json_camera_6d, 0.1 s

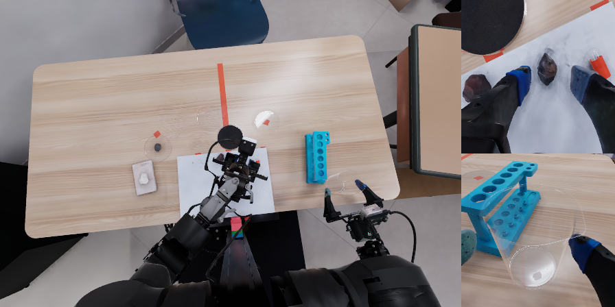R 335 101 685, -25 -90 35, 97 -25 6, 91. L 41 22 735, 18 -29 94, 94 33 -8, 36. Camera 752, 0 -19 -98
{"right": {"position": [0.335, 0.101, 0.685], "rotation": [-0.031, -0.351, -0.936, 0.967, -0.248, 0.061], "gripper": 0.091}, "left": {"position": [0.041, 0.022, 0.735], "rotation": [0.291, -0.897, -0.333, 0.940, 0.333, -0.075], "gripper": 0.036}}

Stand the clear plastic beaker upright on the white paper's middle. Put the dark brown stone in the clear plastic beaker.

{"right": {"position": [0.337, 0.094, 0.695], "rotation": [-0.040, -0.350, -0.936, 0.969, -0.243, 0.050], "gripper": 0.085}, "left": {"position": [0.040, 0.020, 0.745], "rotation": [0.298, -0.896, -0.330, 0.940, 0.336, -0.064], "gripper": 0.030}}
